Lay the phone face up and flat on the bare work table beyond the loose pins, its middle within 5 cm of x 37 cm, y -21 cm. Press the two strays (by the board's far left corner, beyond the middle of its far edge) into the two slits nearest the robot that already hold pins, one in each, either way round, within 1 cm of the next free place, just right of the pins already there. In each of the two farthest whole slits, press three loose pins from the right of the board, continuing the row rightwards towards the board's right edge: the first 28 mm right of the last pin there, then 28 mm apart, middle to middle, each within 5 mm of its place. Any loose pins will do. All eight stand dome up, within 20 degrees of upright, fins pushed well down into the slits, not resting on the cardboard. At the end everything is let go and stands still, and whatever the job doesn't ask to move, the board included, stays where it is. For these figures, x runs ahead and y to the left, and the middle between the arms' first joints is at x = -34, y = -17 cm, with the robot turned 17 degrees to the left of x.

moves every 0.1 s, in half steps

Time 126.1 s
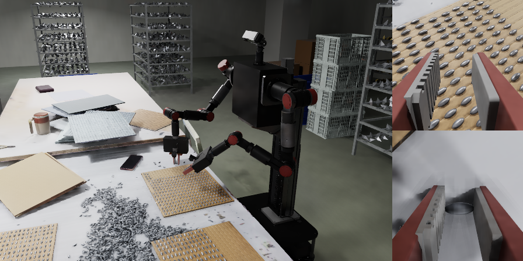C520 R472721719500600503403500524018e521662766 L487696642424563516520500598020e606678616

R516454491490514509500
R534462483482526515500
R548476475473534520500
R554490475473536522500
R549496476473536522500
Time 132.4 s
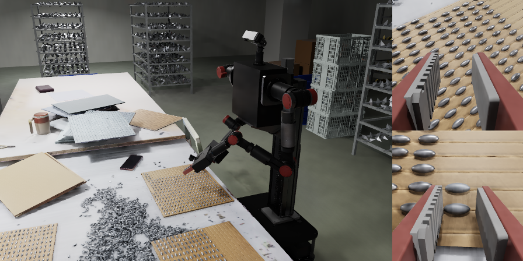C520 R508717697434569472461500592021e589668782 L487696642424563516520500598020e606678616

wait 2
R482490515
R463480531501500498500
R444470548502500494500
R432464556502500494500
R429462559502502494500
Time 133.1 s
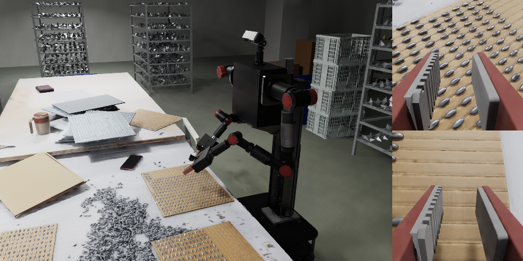C520 R496711707436572473461499592021e585670784 L487696642424563516520500598020e606678616

R429462559502502494500
R443468545
R457478535501500498500
R479490518
R494498504
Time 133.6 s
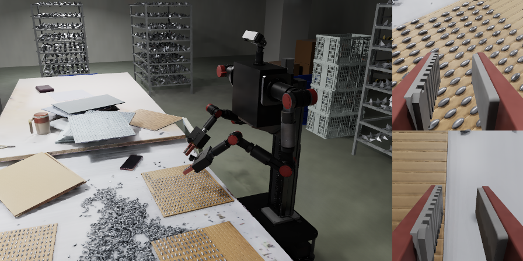C520 R485705717438574475461499592021e577673784 L487696642424563516520500598020e606678616

hold
hold
hold
hold
hold
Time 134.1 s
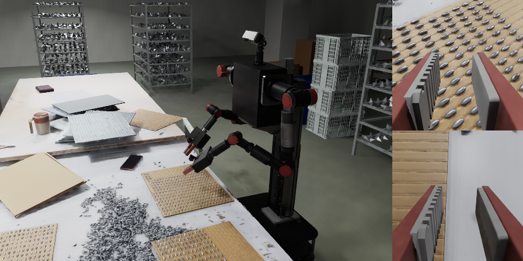C520 R485705717438574475461499592021e577673784 L487696642424563516520500598020e606678616

hold
hold
hold
hold
hold
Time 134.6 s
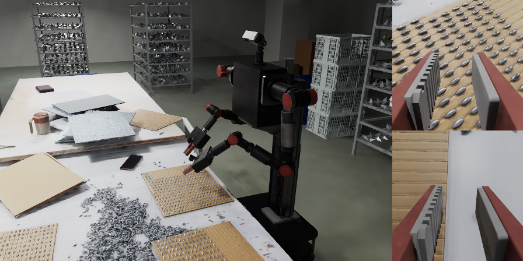C520 R485705717438574475461499592021e577673784 L487696642424563516520500598020e606678616

hold
hold
hold
hold
hold
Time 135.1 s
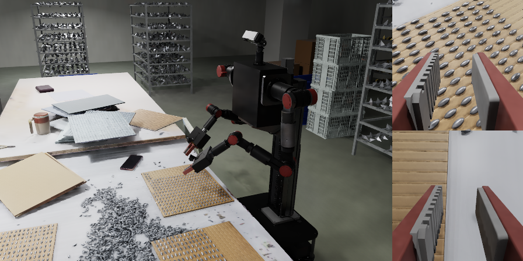C520 R485705717438574475461499592021e577673784 L487696642424563516520500598020e606678616

done
